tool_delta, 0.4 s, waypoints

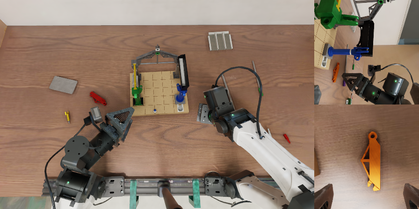R 216 710 216, 7 91 41, 99 -1 -15, 71. L -87 580 160, 64 18 74, 15 -98 10, 92. Camera 784, 0 94 33, 100 0 0

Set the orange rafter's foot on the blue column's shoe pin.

R506504513502491500501 L500500500500500500501
